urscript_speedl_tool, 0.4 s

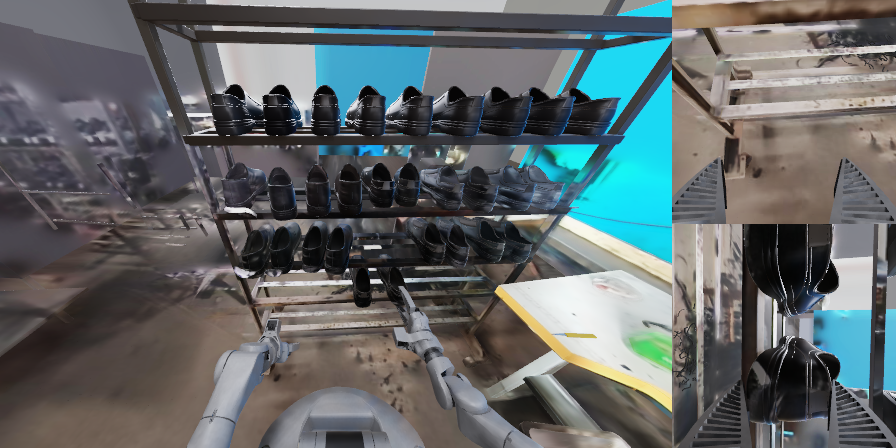R 278 707 519, -10 17 98, -3 -99 17, 90. L -209 840 393, 0 86 52, 100 1 -1, 119. Base. Camera 559, 0 54 84, 100 -1 0

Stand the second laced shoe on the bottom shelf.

speedl(in_tool([0.000, -0.003, 0.008, 0.00, 0.00, 0.00]), a=5) # right
rq_move(152) # right
speedl(in_tool([0.000, 0.000, 0.000, 0.00, 0.00, 0.00]), a=5) # left
rq_move(3) # left
set_base([0.000, 0.000, 0.000])
